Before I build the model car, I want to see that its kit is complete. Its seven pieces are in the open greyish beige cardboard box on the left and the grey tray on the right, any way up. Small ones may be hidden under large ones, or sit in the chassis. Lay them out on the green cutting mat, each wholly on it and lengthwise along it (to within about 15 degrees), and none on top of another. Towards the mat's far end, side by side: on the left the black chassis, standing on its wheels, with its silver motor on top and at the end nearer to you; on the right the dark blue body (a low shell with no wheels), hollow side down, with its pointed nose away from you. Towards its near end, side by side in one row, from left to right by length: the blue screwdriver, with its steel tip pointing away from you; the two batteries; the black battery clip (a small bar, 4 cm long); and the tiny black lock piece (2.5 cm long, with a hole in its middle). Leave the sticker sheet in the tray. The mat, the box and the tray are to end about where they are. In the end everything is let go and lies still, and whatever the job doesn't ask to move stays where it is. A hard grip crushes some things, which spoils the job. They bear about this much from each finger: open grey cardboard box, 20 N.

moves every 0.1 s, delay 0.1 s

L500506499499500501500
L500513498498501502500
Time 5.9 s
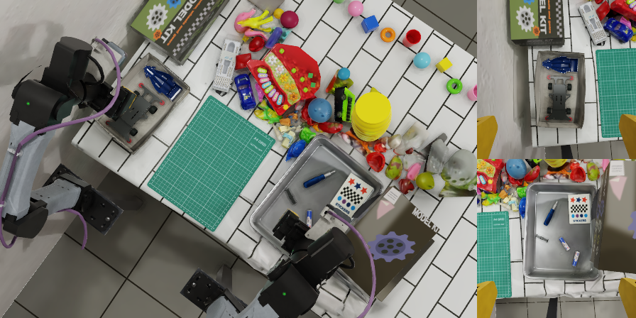C585 R552785241527588539580502440093 L444783323531588536579497439093

L499527497495501504493
L499536496494501506493
L500531496495501505500
L500531497496502505493
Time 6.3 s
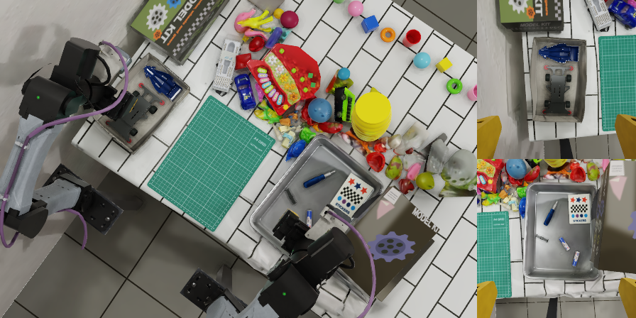C585 R552785241527588539580502440093 L443794321527593527579495439087

L499532498497501505493
L499539497495502506500
L500526498497502505500
L500526499498502505493
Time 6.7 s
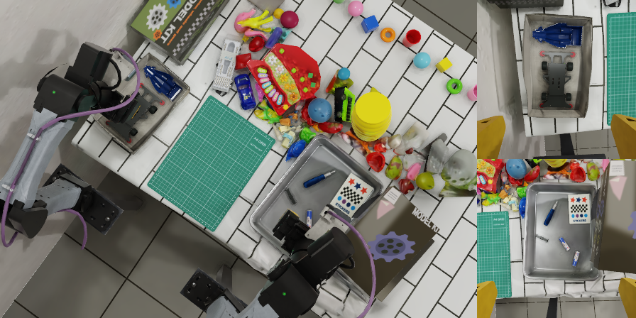C585 R552785241527588539580502440093 L443806319521596519579495439081

L500531500497502505493
L498543497493502507500
L499531498495501506500
L500531499495502506493
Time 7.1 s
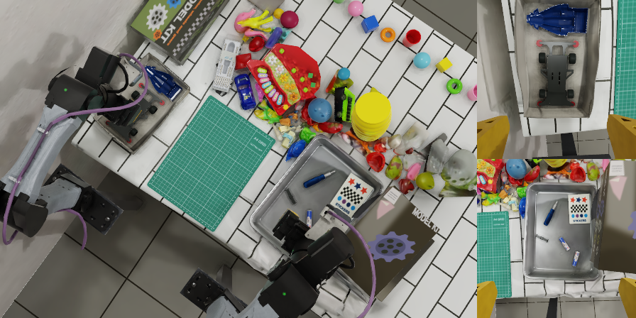C585 R552785241527588539580502440093 L442816318516598513579496438074

L500533498495502506493
L498541496493502508500
L498533496494502507500
L499527498496502506494
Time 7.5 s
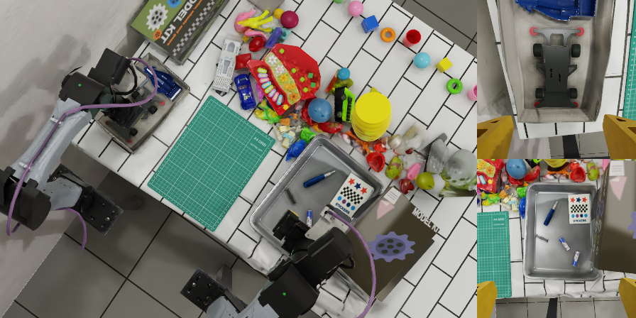C585 R552785241527588539580502440093 L442827317510599506578496438067

L499523499497501505494
L498524497496501505500
L497523496496501505500
L498519496496501504500
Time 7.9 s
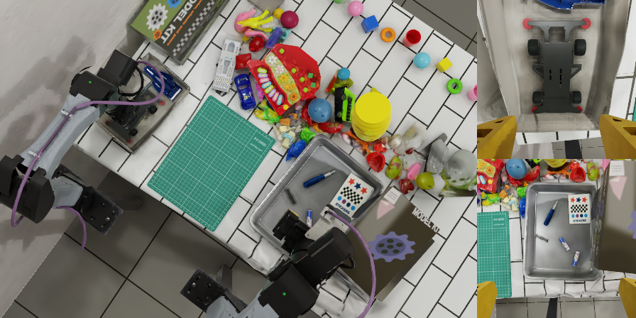C585 R552785241527588539580502440093 L442834317506600503577497437062

L498515496497501504500
L498513496497501504500
L497513495497501504500
L497513494497501504500
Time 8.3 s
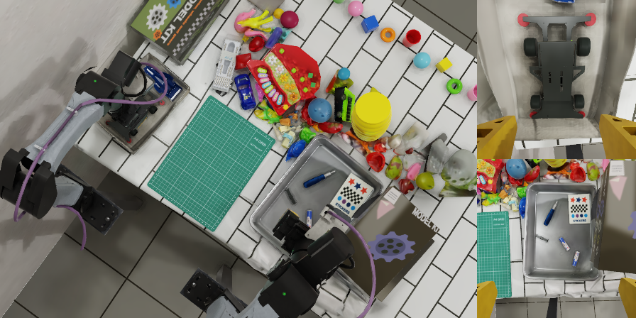C585 R552785241527588539580502440093 L442838317505600501577497436062

L497513494496501504500
L497511494496501504500
L497508495497501503500
L497506495497501503500
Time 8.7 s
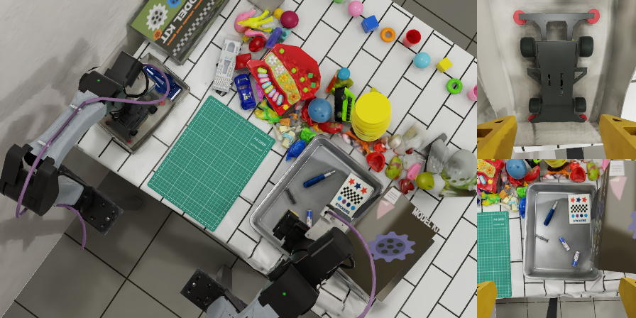C585 R552785241527588539580502440093 L442841317503600500577498436062

L497505494498501503500
L497504494497501503500
L497504494497501503500
L497503494497500503500
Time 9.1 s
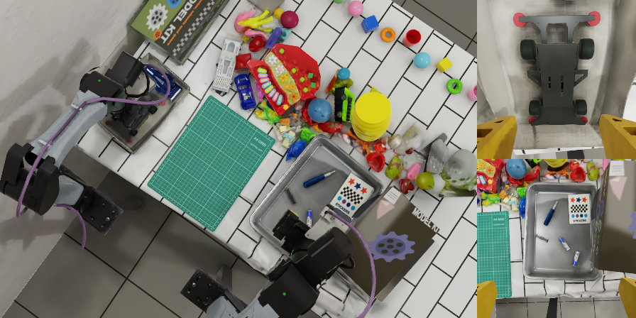C585 R552785241527588539580502440093 L442841317503600501577498436062

L497502495498500502500
L497501495
L497501495
L497500496
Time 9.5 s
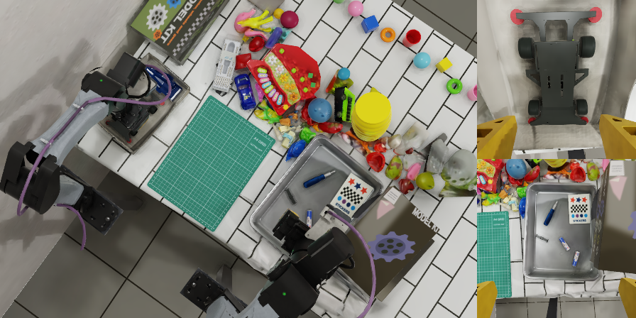C585 R552785241527588539580502440093 L442842317502600500576499435062

L498499497
L498499497
L499499498
hold
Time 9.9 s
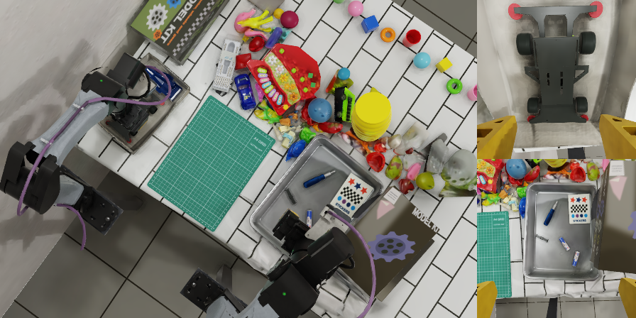C585 R552785241527588539580502440093 L442842316501600499576498436062

hold
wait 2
L499503500
L498507500
L497516500
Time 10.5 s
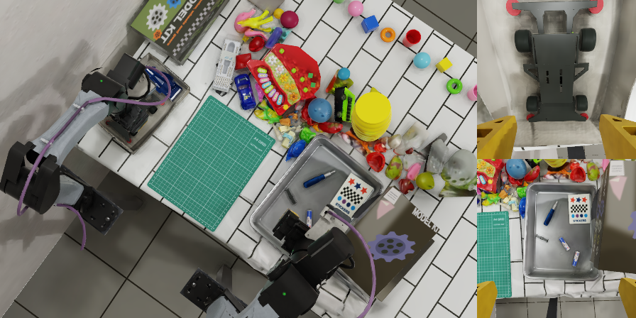C585 R552785241527588539580502440093 L441843315500600497576498436062

L498524503
L501528507504500498500
L504530511505500497500
L506527515505500497500
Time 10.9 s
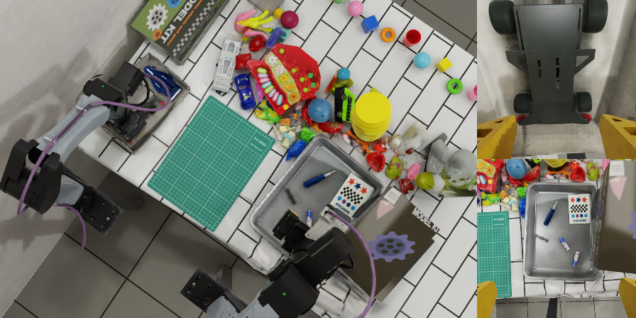C585 R552785241527588539580502440093 L439850311498600494576498436062

L507523516505500497500
L507516516505500497500
L506516514505500497500
L506516514504500497500
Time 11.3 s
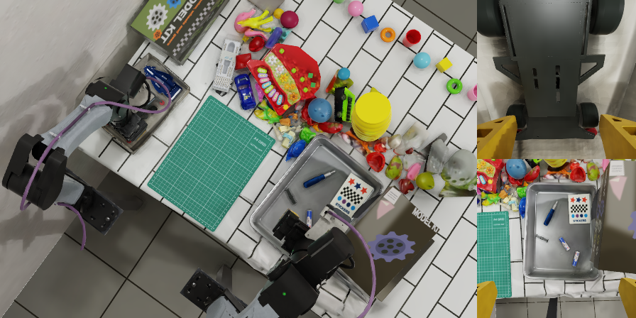C585 R552785241527588539580502440093 L439854311498600494576498436062

L506516514504500497500
L506516514504500497500
L506515514504500497500
L506515514504500497500
L506515514504500497500
L506515514504500497500
L506516514504500497500
L506516514504500497460
L506515514504500497460
L506513513504500497460
L506512513504500497478
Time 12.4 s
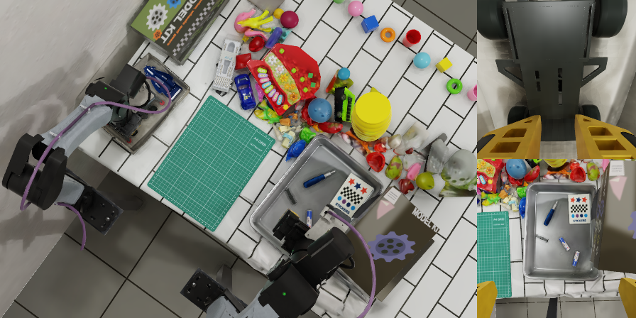C585 R552785241527588539580502440093 L439854312498600496576499436016

L505511510503500497491
L505511511503499497500
L505511510502500498500
L505511510502500498500
L505511510502500497500
L505511510502500498500
L505506510502500498500
L505502509502500498500
L505489509502500498500
L505476510503500497500
L505461510503500497500
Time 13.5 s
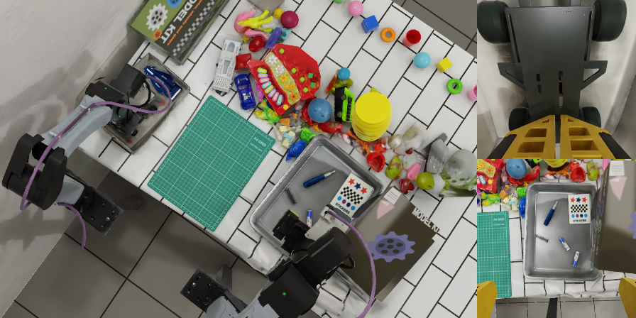C585 R552785241527588539580502440093 L439854312498600496576499436000

L505449509503500497500
L503452506502500498500
L500461501
L498478498
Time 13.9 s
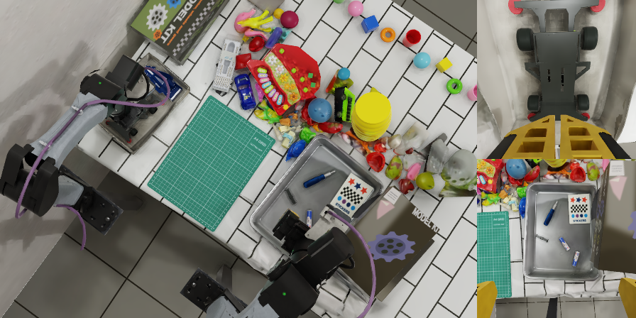C585 R552785241527588539580502440093 L441841315501600499576499435000

L499487498
L501490502
L502490505502500498500
L503490507503500497500
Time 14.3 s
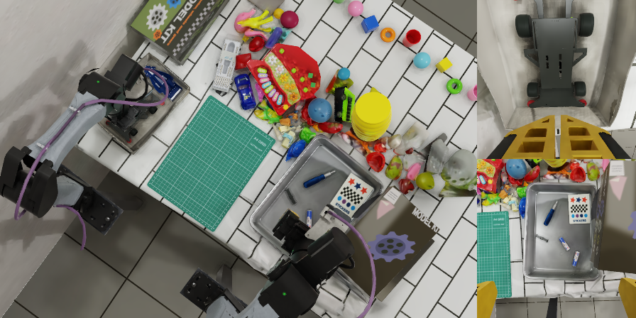C585 R552785241527588539580502440093 L439839313498600496576499436000

L504490507503500497500
L503492507503500497500
L502494504502500498500
L500498502
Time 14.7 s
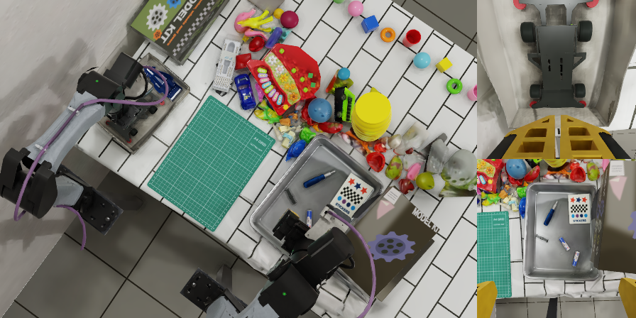C585 R552785241527588539580502440093 L440837314500600498577499436000

hold
hold
hold
hold
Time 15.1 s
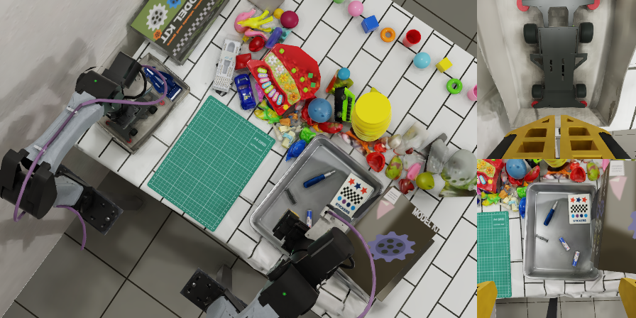C585 R552785241527588539580502440093 L440837315500600499577499436000

hold
L501501500500500500514
L501503500500500500507
L502506500500500499513
L503510499500500499507
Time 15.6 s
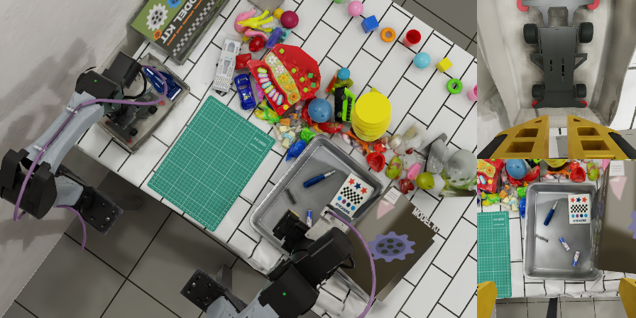C585 R552785241527588539580502440093 L440837315500600499576499435010

L503514499500500499522
L503518499500500499516
L503521499500500499523
L504522500500500499515
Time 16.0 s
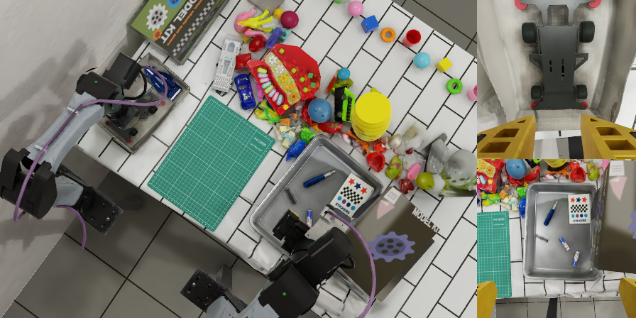C585 R552785241527588539580502440093 L440839314500600499576499435035

L505524501500500499518
L505527501500500499511
L504532501499500500508
L504534500
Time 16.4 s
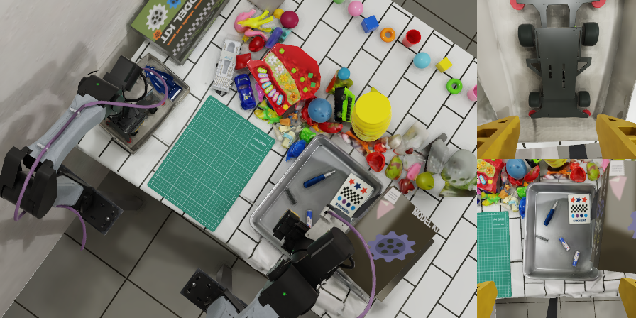C585 R552785241527588539580502440093 L440843315501600500576499435057

L504529501
L504526501
L504524501
L503524499
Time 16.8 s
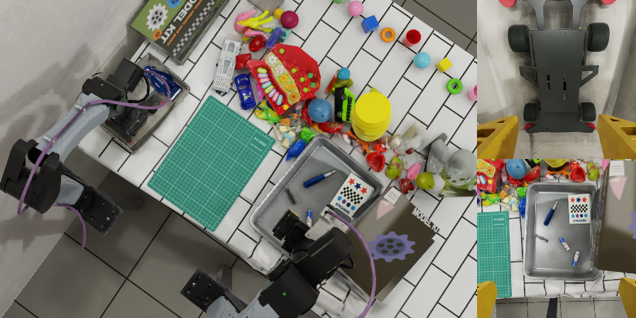C585 R552785241527588539580502440093 L440848315500600499576499435059

L502522499
L502521498
L502521498
L502521497
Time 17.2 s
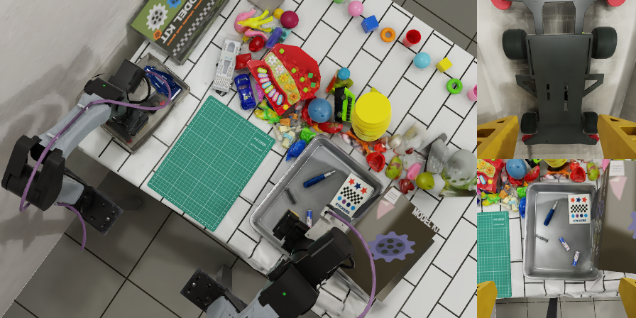C585 R552785241527588539580502440093 L440851315501600500576499435059

L501519497
L502518497
L501516497
L501515496
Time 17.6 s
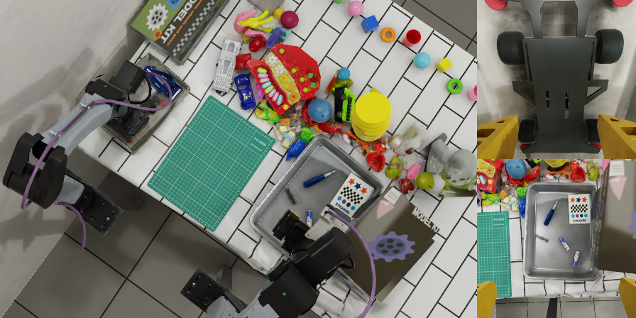C585 R552785241527588539580502440093 L440853316501600500576499435059

L501514495
L500513495
L500513495
L500513495
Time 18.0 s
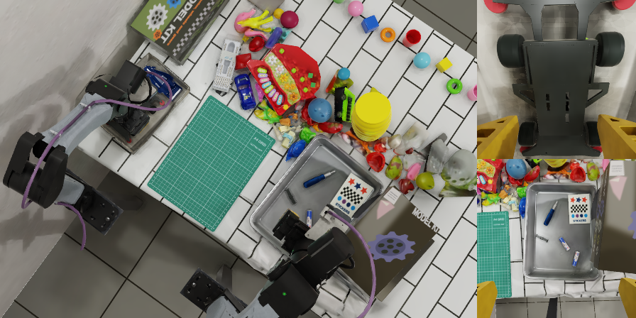C585 R552785241527588539580502440093 L441854316501600501576499435059

L500511495
L501506497
L503502499
L503500500
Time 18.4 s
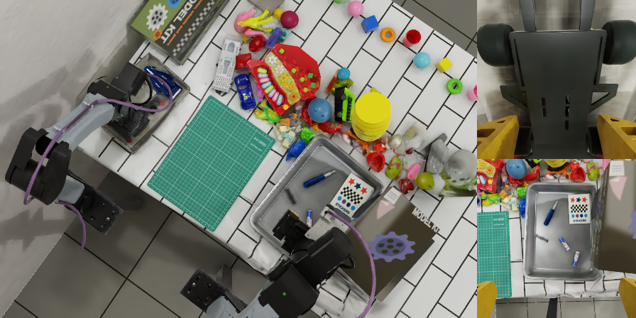C585 R552785241527588539580502440093 L440857315500600499576499435059

hold
hold
hold
L500501499
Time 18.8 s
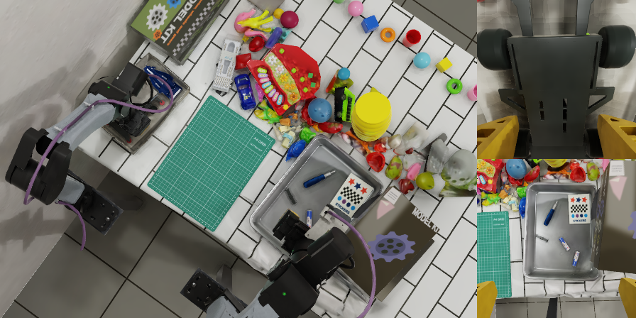C585 R552785241527588539580502440093 L441857315500600499576499435059

L499502499500499499500
L499502499
L499503500500498499500
L499501501
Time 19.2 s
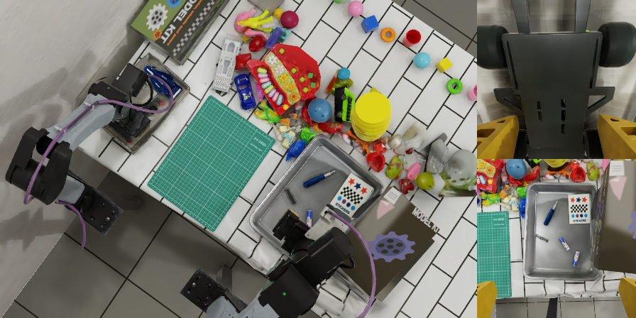C585 R552785241527588539580502440093 L440858314501600498577499436059

hold
L498500501500499500460
L498500500500499500460
L498500500500500500461
